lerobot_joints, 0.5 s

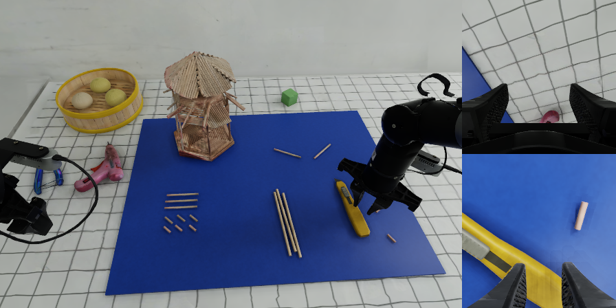R joints 14 106 -66 -1 54 61, 324 -218 39, -1 -3 -100, -70 -72 3, 21. L joints 23 87 -58 -8 60 46, 269 396 107, 11 -5 -99, 31 95 -2, 70. Camera 27 60 535, 66 -2 -75, -3 -100 0
{"right_j1.pos": 13.5, "right_j2.pos": 106.4, "right_j3.pos": -66.4, "right_j4.pos": -1.2, "right_j5.pos": 54.4, "right_j6.pos": 61.3, "right_grip.pos": 21, "left_j1.pos": 23.2, "left_j2.pos": 87.1, "left_j3.pos": -58.0, "left_j4.pos": -7.8, "left_j5.pos": 60.3, "left_j6.pos": 46.4, "left_grip.pos": 70}

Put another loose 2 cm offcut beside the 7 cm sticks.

{"right_j1.pos": 7.4, "right_j2.pos": 105.5, "right_j3.pos": -65.5, "right_j4.pos": 0.3, "right_j5.pos": 54.5, "right_j6.pos": 63.1, "right_grip.pos": 22, "left_j1.pos": 23.2, "left_j2.pos": 87.1, "left_j3.pos": -58.0, "left_j4.pos": -7.8, "left_j5.pos": 60.3, "left_j6.pos": 46.4, "left_grip.pos": 70}
